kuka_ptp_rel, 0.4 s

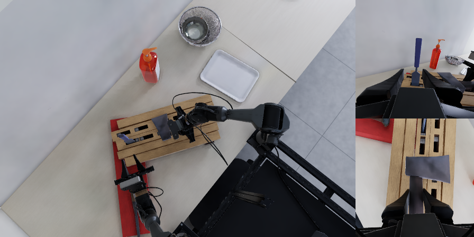R joints 39 100 -67 18 41 -45, 322 -64 118, 19 33 -92, 88 -47 2, 33. L joints -3 94 -26 25 -64 -11, 384 176 207, 88 -48 -6, -48 -88 1, 45. Camera 201 88 1340, 13 -15 -98, -76 -65 0

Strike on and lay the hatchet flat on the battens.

R: PTP_REL {A1 -0.14, A2 0.47, A3 -0.20, A4 0.53, A5 0.49, A6 0.29}
R: GRIP(0.0)
L: GRIP(45.7)
